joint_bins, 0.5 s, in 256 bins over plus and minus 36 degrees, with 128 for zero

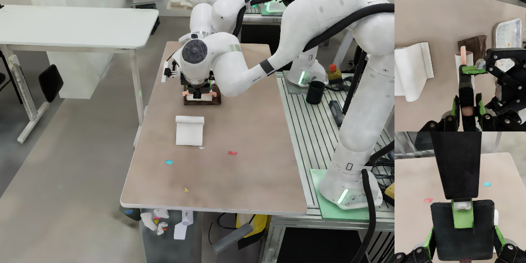R joints 50 30 -12 -88 68 134 -90, 542 199 174, -1 79 -62, 100 2 0, 82. L joints -32 -1 29 -119 -47 114 20, 542 218 203, 2 -67 -74, 1 -74 67, 28. Camera 484 1274 869, 4 -77 -64, -100 -6 0

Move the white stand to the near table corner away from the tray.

128 103 130 87 138 136 108 123 137 146 133 141 156 127 130 141
